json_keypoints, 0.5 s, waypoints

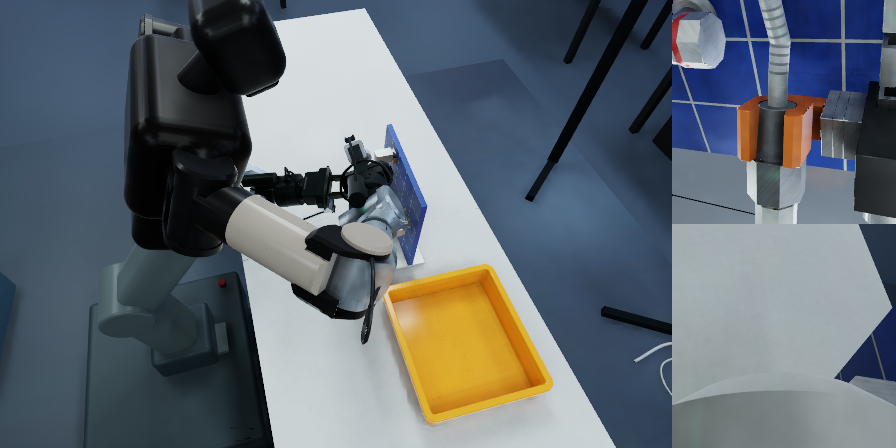R 359 3 277, 23 86 -45, 94 -8 34, 20. L 316 40 186, 90 -37 24, 34 93 15, 39. Camera 92 -727 1114, 15 57 -81, 97 -26 0
{"right": {"points": [331.5, -101.0, 330.3, 340.8, 4.0, 269.7, 378.1, 1.1, 283.3]}, "left": {"points": [208.7, 83.8, 156.4, 326.5, 67.4, 190.2, 306.5, 12.3, 181.0]}}

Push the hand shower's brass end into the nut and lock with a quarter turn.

{"right": {"points": [332.3, -101.5, 324.9, 351.1, 2.8, 267.8, 369.8, 1.3, 274.7]}, "left": {"points": [208.7, 83.6, 156.4, 326.5, 67.5, 190.4, 306.4, 11.9, 181.1]}}
